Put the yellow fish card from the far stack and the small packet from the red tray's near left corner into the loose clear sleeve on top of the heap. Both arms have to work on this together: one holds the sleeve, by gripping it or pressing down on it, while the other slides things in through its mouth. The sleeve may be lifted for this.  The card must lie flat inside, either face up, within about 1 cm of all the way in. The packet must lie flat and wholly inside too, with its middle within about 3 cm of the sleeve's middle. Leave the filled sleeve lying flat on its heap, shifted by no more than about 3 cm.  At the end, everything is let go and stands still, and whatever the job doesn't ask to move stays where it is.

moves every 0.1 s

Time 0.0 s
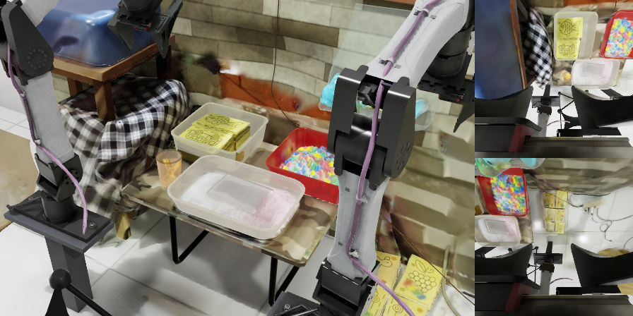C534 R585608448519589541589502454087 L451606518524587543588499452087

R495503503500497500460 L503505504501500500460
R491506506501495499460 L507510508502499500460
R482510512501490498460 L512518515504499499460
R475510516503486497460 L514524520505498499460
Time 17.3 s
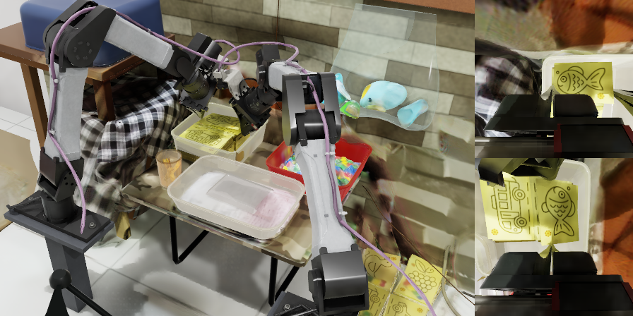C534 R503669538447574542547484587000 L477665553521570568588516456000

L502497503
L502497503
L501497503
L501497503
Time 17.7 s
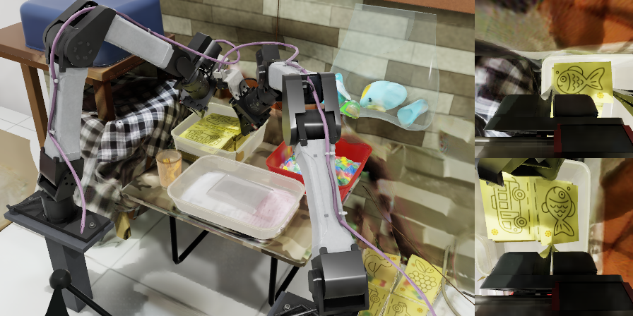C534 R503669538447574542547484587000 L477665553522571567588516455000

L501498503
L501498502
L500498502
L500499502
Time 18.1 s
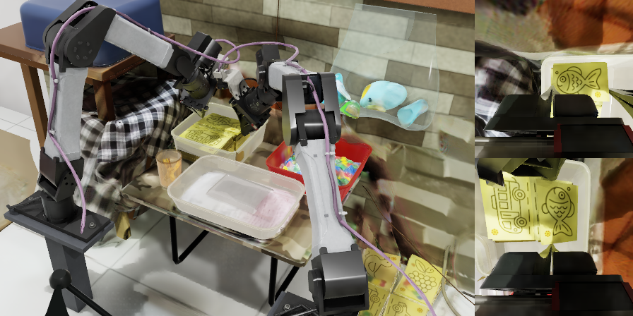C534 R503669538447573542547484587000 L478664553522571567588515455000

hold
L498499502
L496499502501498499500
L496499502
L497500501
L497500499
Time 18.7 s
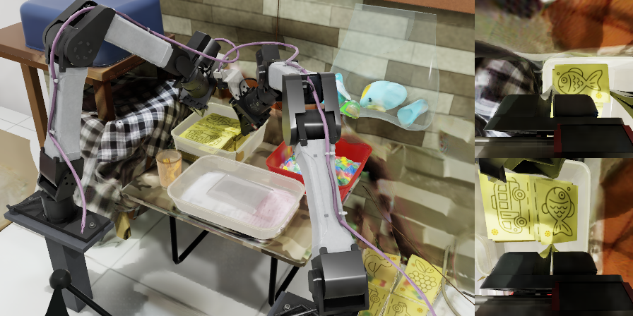C534 R503669538447573542547484587000 L477664554522570568588515456000

L497500499
L497501499
L497501499
L497501498
L496502498
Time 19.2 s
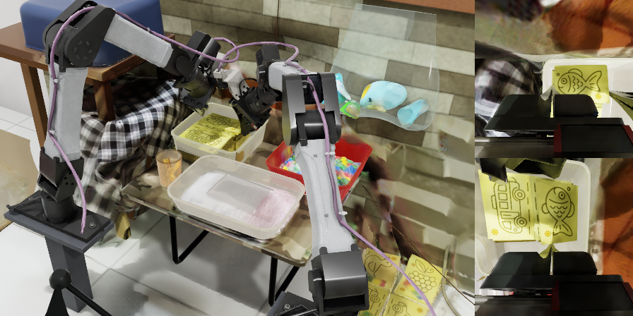C534 R503669538447573542547484587000 L477664554523570568588515456000

L496502497
L497501498
L498499499
L499497500
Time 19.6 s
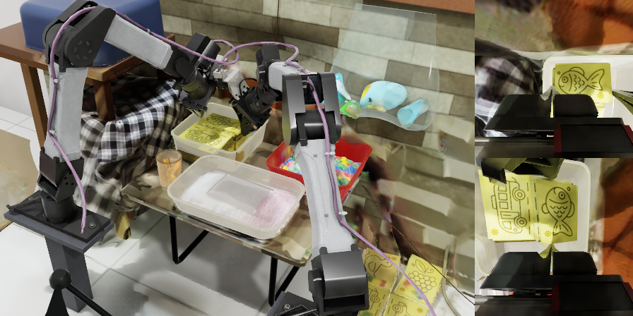C534 R503669538447573542547484587000 L477665554522570568589515456000

L500497500
L500497500
L500497500
L500497500
L501497500
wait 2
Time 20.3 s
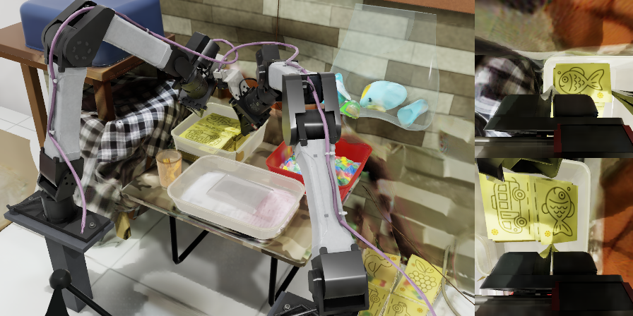C534 R503669538447573542547484587000 L477664554522570568589515456000

hold
L501502500
L500504500
L500507500
L499509499
L499508499
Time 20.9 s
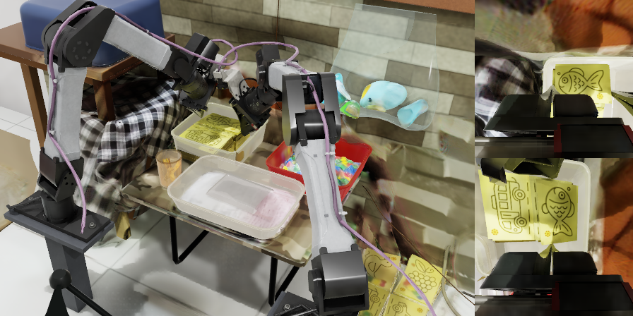C534 R503669538447573542547484587000 L477665554523569569589514457000

L499507499
L499507499
L499507499
L499506499
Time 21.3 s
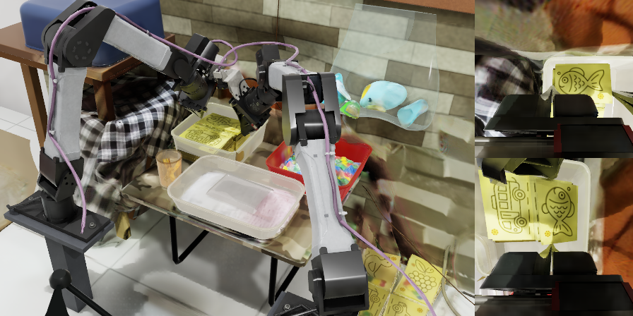C534 R503669538447573542547484587000 L477665554522569569589514457000

L500506499
L500505500
L500505500
L500505500
L500505500
L500505500
L500503500
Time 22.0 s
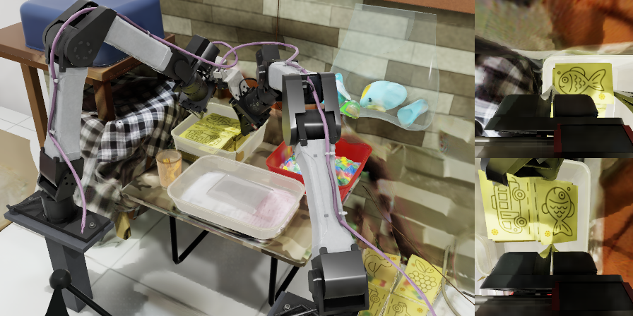C534 R503669538447573542547484587000 L477666554522570568589515456000

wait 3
L503500498499501499500
L505500496498502497500
L508500493497503495500
L510500491497503494500
L510500491497503494500
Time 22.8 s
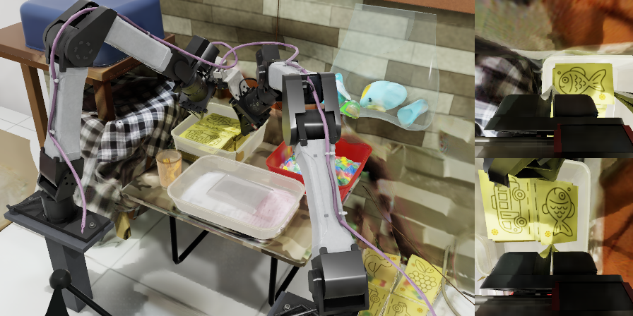C534 R503669538447573542547484587000 L477667554522569568589514457000

L512500489496504493500
L514499486495505492500
L515499485495506491500
L517499483494507490500
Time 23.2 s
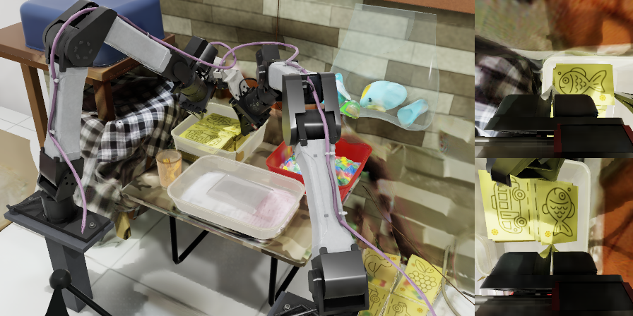C534 R503669538447573542547484587000 L477667554524569568590512457000

L518498481494507490500
L518496481494507491500
L518496482494507491500
L518496482495507492500
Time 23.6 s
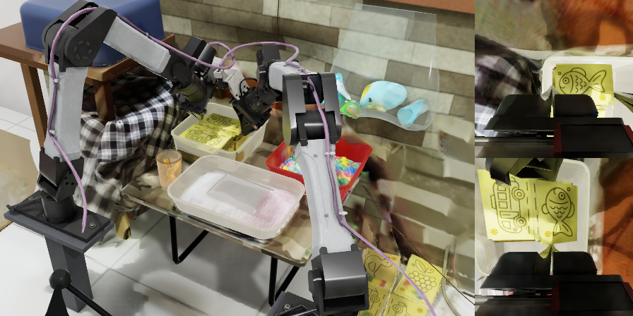C534 R503669538447574542547484587000 L477667554525569568590510457000

L517496482495507492500
L517496482495507492500
L517496482495507492500
L517496484495507493500
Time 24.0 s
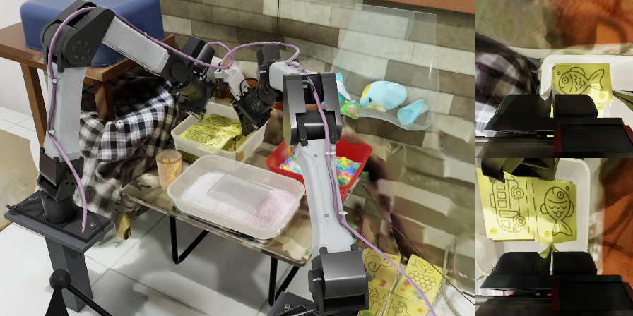C534 R503669538447574542547484587000 L477667553526569567590508457000

R498499500 L516497486496507494500
R498499500 L516497487496506495500
R498499500 L516497488496506495500
R498499500 L516493488497506494500
R498499500 L517488489498506493500
R498499499 L517481489499507491500
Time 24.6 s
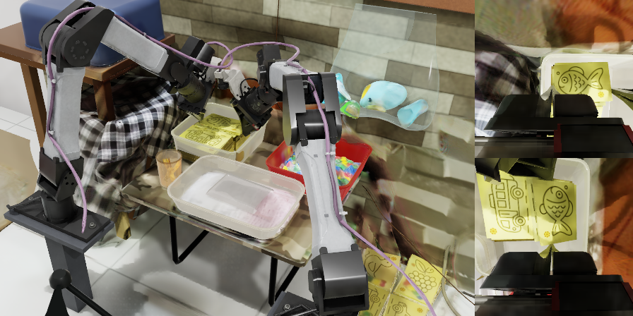C534 R503669538447574542548484587000 L477667553527569567590507457000

R498498499 L518473491500507489500
R497495498500501501500 L518472494497509486500
R496491497500502501500 L519474497493511482500
R496487495500504501500 L518479499490512480500
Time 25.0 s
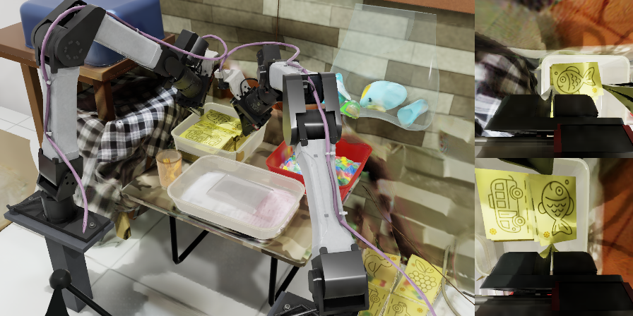C534 R503669538448574542548485586000 L477663552536569563588497453000

R495483494500505501500 L518479501488513479500
R494481490500508500500 L518478500490514481500
R492478487501510500500 L519478501492516483500
R490477484501514501500 L518482498496518488500
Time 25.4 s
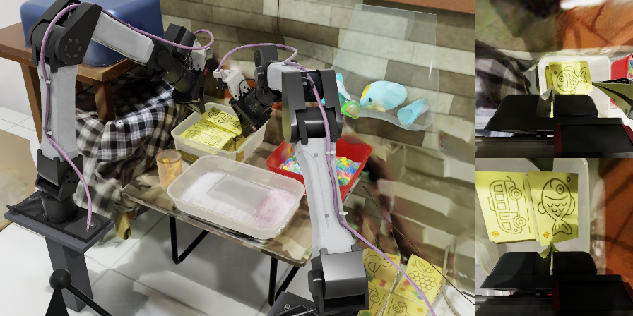C534 R503669536451575545553485583000 L478662552550569552583480448000

R489478482501517501500 L517487496498520492500
R488478480501519501500 L515493494500522496500
R488478480502520502500 L514496494501523497500
R490480484502518502500 L512503494501520498500
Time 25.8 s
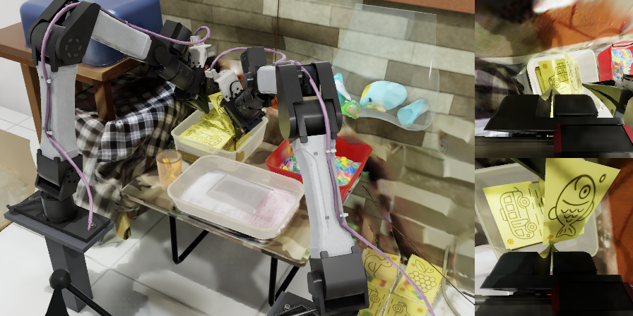C534 R497666531458574553566484573000 L482660549564567538570470435000

R498486485500516501500 L506507500503514500500
R512498492499514499500 L501509506504508501500
R518506495499512498500 L497512508505504502500
R519506496499509497500 L493514510505502503500
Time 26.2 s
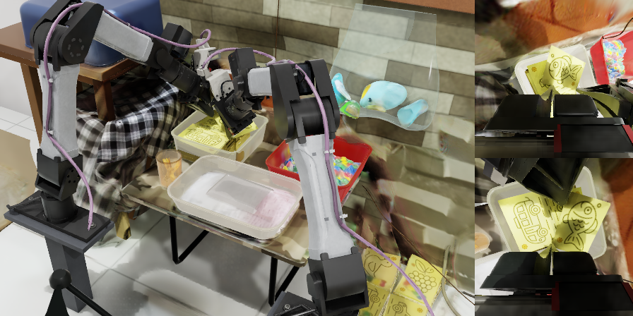C534 R494666529460572557571485569000 L484661546570564532562468428000

R519504495499507497500 L489517511503500505500
R520502493499507497500 L485515516503500505500
R521500491499506497500 L482512521504499504500
R522497490498506497500 L479508524504498504500
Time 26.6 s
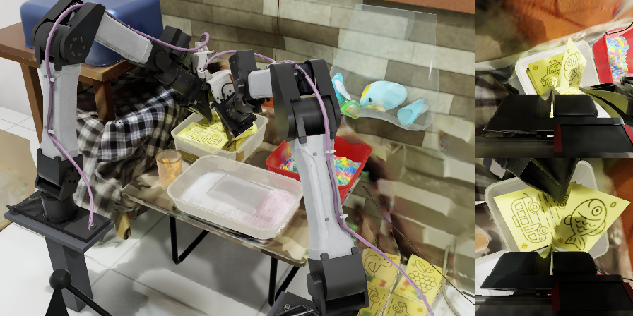C534 R494667528461573556572486568000 L483663547570564530561468428000

R522493492499506497500 L480506525504498504500
R523484494500506497500 L484499523504499504500
R523479494501506497500 L485493525504498504500
R523476496501506497500 L486484530505497504500
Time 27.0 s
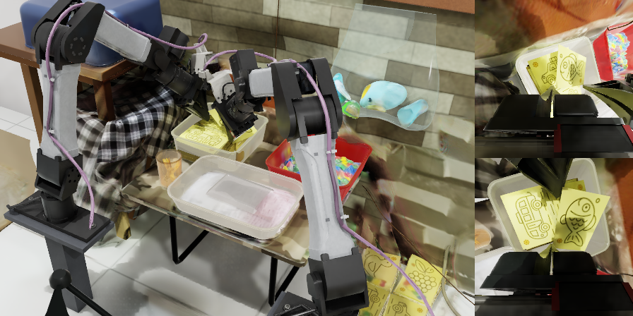C534 R495665526461574555572486569000 L482663546570566527560466427000

R523475496501506497500 L487477534507496503500
R522476498502506498500 L488476536508496502500
R521474502503506498500 L489481531508496502500
R520476503503506498500 L490489525507497503500
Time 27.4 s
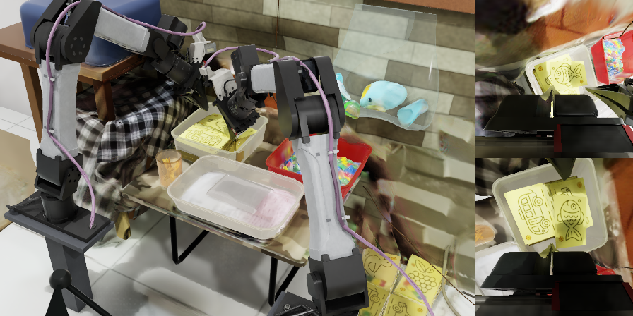C534 R496664524462575554572487569000 L481657550570566528561467428000

R519479504503506498500 L491493522506498503500
R519480504504506498500 L491493521507498503500
R519480504504505498500 L491494521507498502500
R519481504504506498500 L491495521507498503500
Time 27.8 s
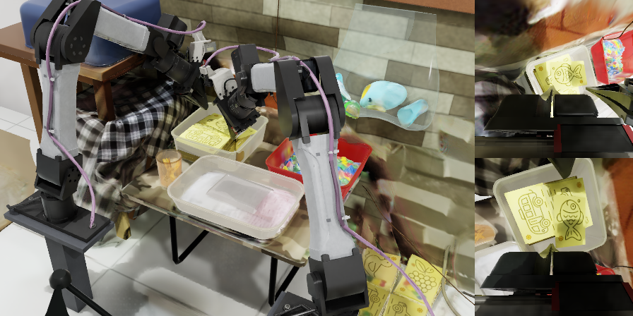C534 R496663524462575554572487568000 L481657550570566528561467428000

R519481504504506498500 L491495521506498503500
R516485503503505498500 L492496519506497502500
R510493501501503499500 L492500514504497502500
R504502499 L492502510502497502500
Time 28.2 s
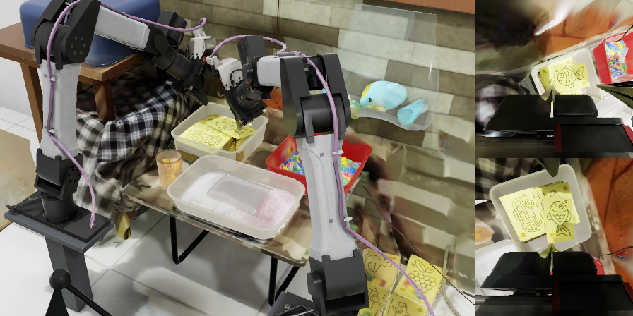C534 R500657526465573559574483565000 L480655553569566531561472426000

R501505498 L494501509
R500505498 L495501507
R500505498 L496500505
R500505498 L497500504
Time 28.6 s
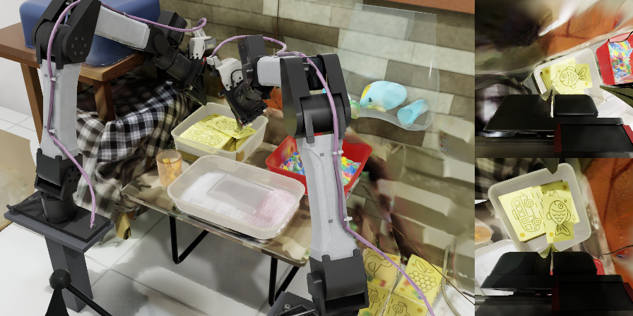C534 R501657526465573559575483564000 L480656554567566533562473426000

R500505498 L497500503
R500504498 L497500503
R500504498 L497499503
R500504498 L497499503
R500504499 L497499503
R500502499 L498499502
L498499502
L498499502
L498499502
L498499502
R500501504498499500540 L495498497498497498500
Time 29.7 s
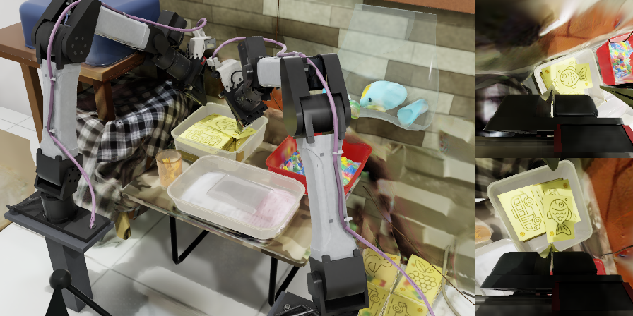C534 R501658525466574558575484564007 L480656554567566533562473427000

R500501507496498500540 L492496493498494498500
R499497517495497501540 L486493482495488497500
R497496524495495501540 L478491470493482496500
R497500526495493501540 L470489458491478496500
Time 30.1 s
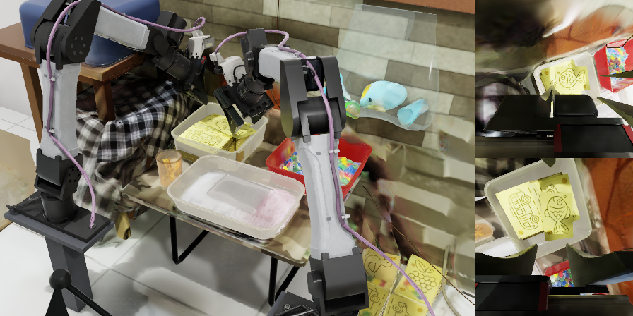C534 R503657527466579550575490566073 L480656554567565535565470431000

R500500500500500500522 L500500500500500500500
R500500500500500500506 L500500500500500500500
R500498495 L511502518504505501500
R497488505 L511502514503505501500
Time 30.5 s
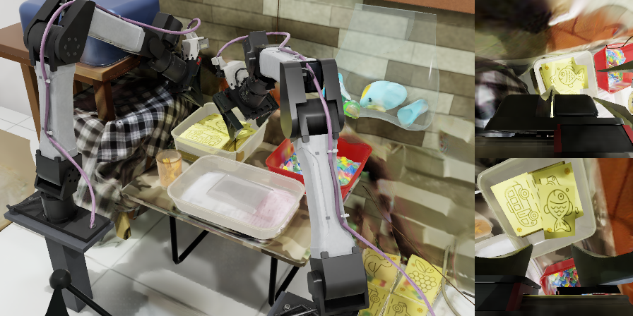C534 R504659526466582547575493566086 L478656552566565537569467436000

R496489509504500500500 L510502508503505501500
R497492507 L508502504503505501500
R497493506 L507502500503505501500
R497493507 L508502499502505501500
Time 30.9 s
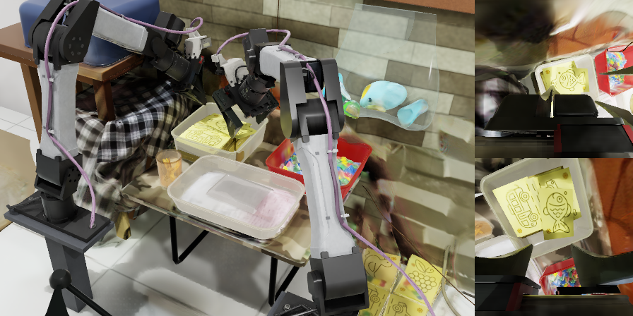C534 R504658527466581548575492566086 L479656555566564538569468435000

R497495505 L506502495501504501500
R498499503 L507501494501504501500
R498503501 L507501493501504501500
R499504501 L508501492501504501500
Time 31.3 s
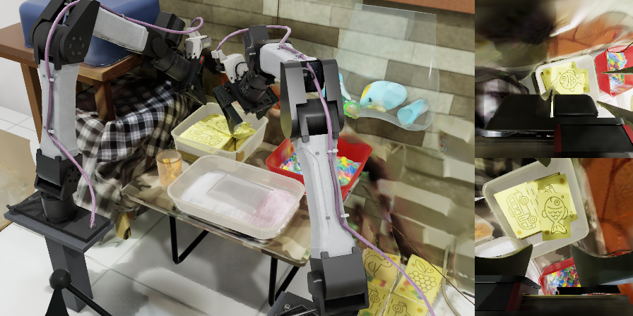C534 R504656528466580550575491566086 L479656555566564538568468434000

R499504501 L508501491501504501500
R499505500 L509501491501504501500
R499504500 L509501490501504501500
R500503500 L509501491501504501500
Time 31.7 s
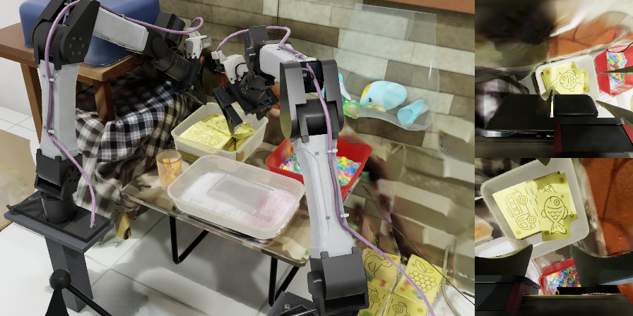C534 R504657528467580549575491566086 L479656555566564538568468434000

L509501491501504501500
L509501490501504501500
L509501491501504501500
L512500488501505501500
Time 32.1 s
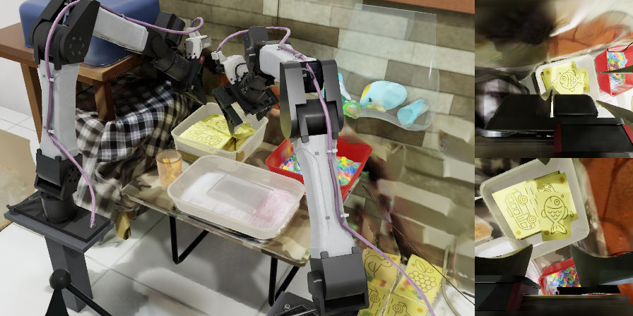C534 R504657528467580549575491566086 L479656555566564538568468434000

L515499484501506501500
L521496479501507500500
L527492474502509499500
R499501502500499501500 L530485467503508498500
